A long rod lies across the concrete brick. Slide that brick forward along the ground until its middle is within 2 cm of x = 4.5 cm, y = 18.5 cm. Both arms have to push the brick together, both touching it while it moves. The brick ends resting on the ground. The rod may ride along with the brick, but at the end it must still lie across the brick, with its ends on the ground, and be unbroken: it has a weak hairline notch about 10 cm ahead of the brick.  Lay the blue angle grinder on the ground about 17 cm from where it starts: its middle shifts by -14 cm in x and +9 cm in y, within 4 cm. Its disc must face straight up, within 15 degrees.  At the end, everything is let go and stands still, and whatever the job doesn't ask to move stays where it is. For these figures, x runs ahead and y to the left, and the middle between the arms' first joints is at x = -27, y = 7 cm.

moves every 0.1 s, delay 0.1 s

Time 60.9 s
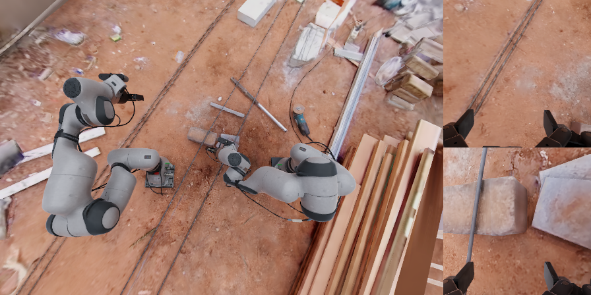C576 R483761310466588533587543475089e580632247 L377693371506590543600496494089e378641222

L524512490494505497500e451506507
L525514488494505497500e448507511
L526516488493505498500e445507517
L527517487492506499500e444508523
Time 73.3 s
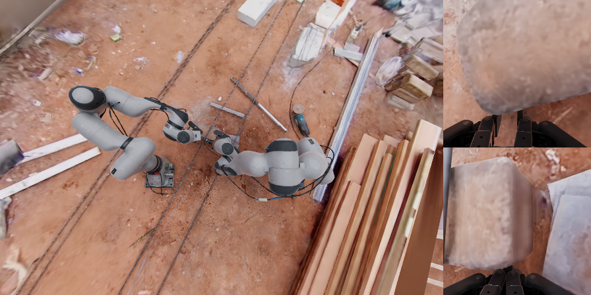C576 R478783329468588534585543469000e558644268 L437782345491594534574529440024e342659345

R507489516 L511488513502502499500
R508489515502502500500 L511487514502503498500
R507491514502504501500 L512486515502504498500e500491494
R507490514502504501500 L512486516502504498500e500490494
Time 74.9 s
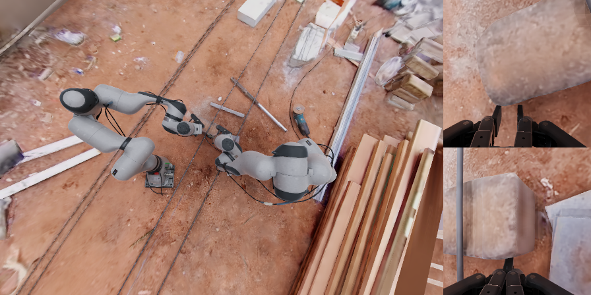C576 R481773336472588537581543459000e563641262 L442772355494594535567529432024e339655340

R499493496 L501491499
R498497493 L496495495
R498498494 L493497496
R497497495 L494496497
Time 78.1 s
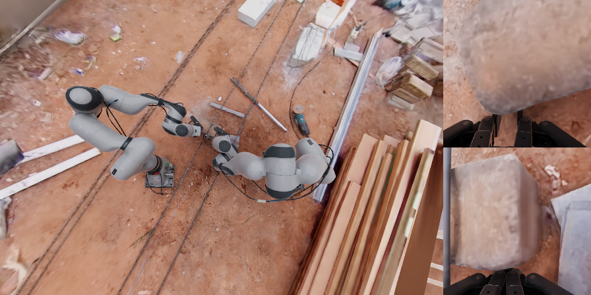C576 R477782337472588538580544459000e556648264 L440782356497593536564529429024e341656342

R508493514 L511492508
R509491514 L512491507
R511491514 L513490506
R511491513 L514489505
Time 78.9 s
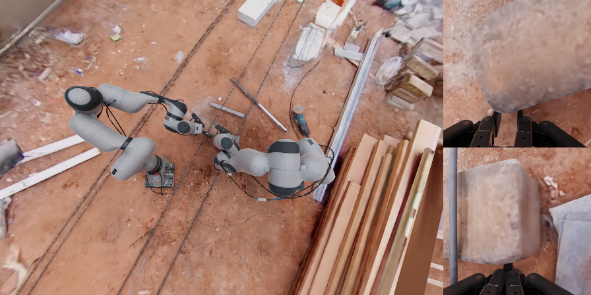C576 R479779339471588537581543459000e559644267 L442778359495594535565530430024e342655342

R514487514 L516490508e509494502
R512491512 L515490506
R509492511 L515489507e506497502
R510491512 L516488508
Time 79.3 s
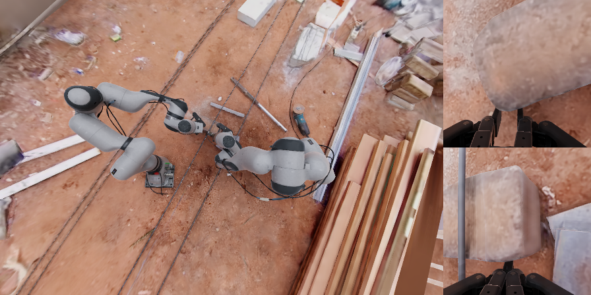C576 R482776340471588537581543459000e561641268 L444776360496594535564529429024e343654342

R511490512 L517488508502502498500
R511491511 L517489508502502498500
R510491510 L517490508
R507491506 L513489505
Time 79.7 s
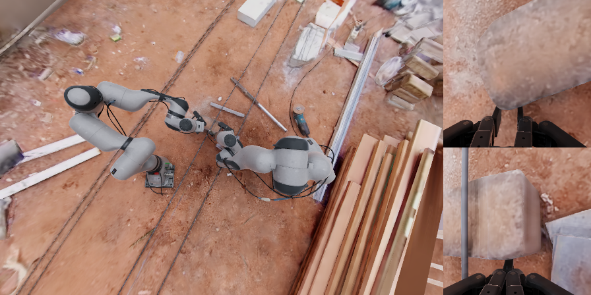C576 R484773342471588537580543459000e563639268 L445774361495594535564530429024e344653342

R503491501 L510487502501501497500
R500491497 L506487499501501497500
R498494495 L504488497
R498496497 L504487498502501498500e494494492
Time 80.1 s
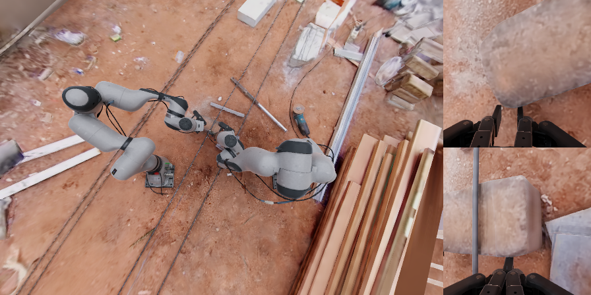C576 R484770340471588538580544460000e565638265 L445772361495594535564529429024e343652341

R499499496 L501485498
R497498494 L495492498
R497498493 L494496496
R498497496 L494497497
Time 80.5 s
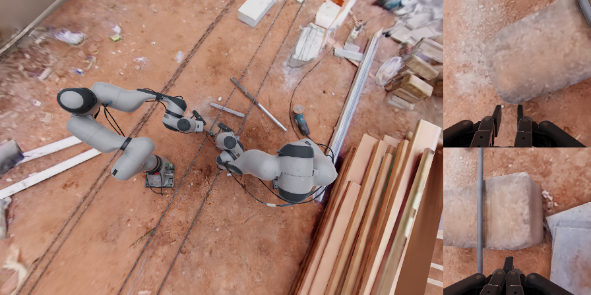C576 R483768338471588538580544460000e566638261 L445768359497593536564530429024e341651338

L497498499
hold
hold
hold
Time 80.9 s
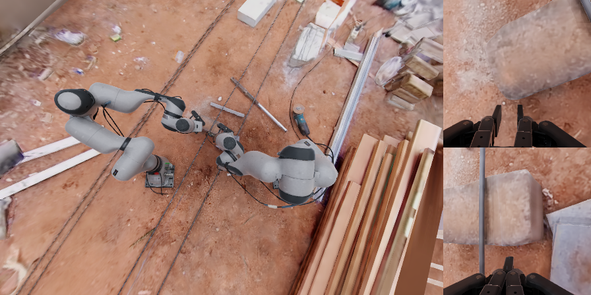C576 R483768337471588539580544460000e567638260 L445767359497593536564530429024e340650337

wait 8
R502489492 L497489493
R503478483 L494477486
R507469476499499500540 L494466483499499502540
R511467479499499499540 L495463485496498503540
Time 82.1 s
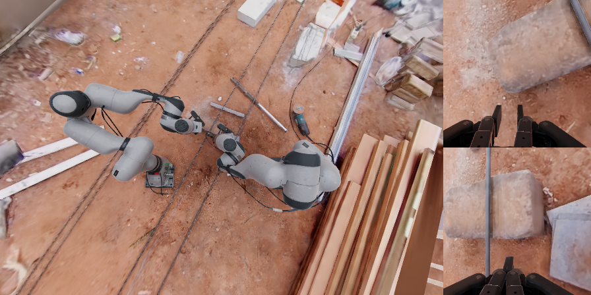C576 R483762333471587539580545460001e571636255 L444761355496593536564530429025e338649334

R514467485499499499540 L500462486495498504540
R512466482499498499540 L500463486496498504540
R509482488499499499540 L499479491498499503540
R506496497500500499540 L500493498499500501537
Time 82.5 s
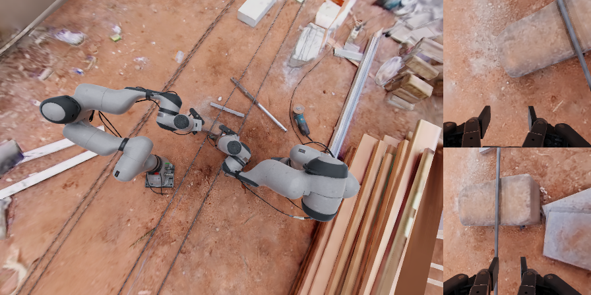C576 R487748326470588538581544462037e584630247 L443746350491595531564530430057e335647330

R502503504500500499540 L499503500499500500528
R501502501500500500538 L500501501500500499519
R500502498500500500528 L501500501500500499510
R501502499500500500518
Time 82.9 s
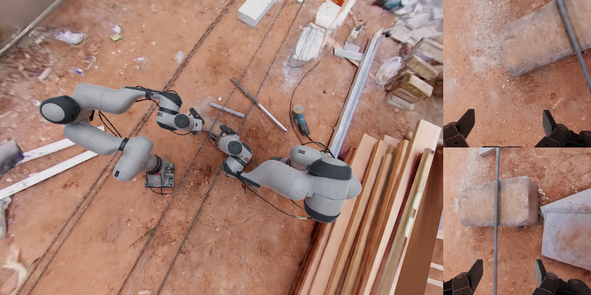C576 R487748326471588538581544461075e586630246 L443746349490595530564529429088e335647330

R501501500500500500509
hold
hold
hold
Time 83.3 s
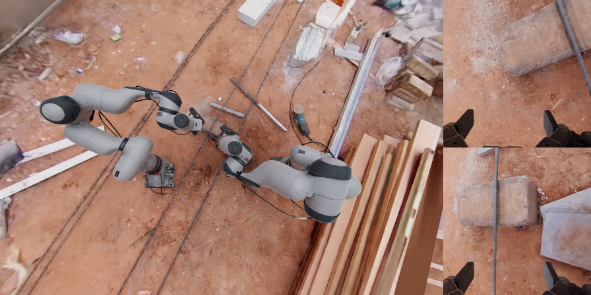C576 R488748326471588538581544461089e585630246 L443746349490595530565529429089e335648330

hold
hold
hold
hold
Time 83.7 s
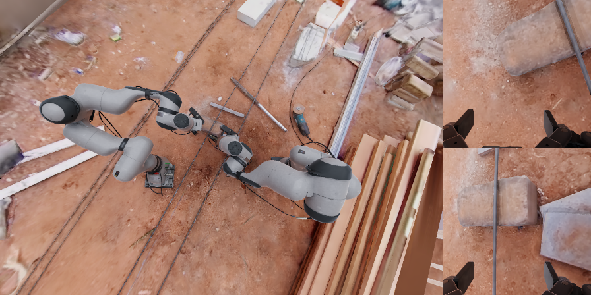C576 R488748326471588538581544461089e585630246 L443746349490595530565529429089e335648330

hold
hold
hold
hold
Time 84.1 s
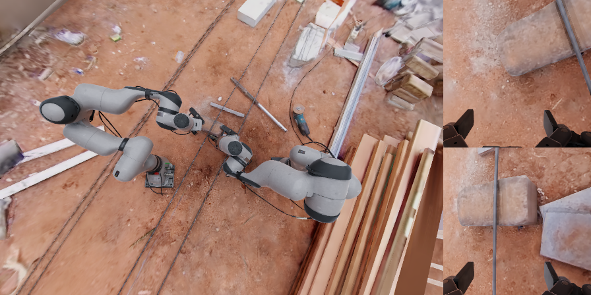C576 R488748326471588538581544461089e586630246 L443746349491595530565529429089e335648330

hold
hold
hold
hold
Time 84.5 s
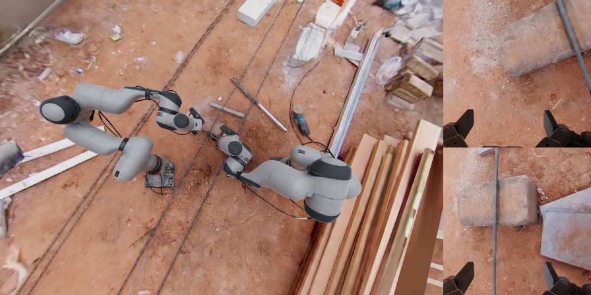C576 R488748326471588538581544461089e586630246 L443746349491595530565529429089e335648330

done
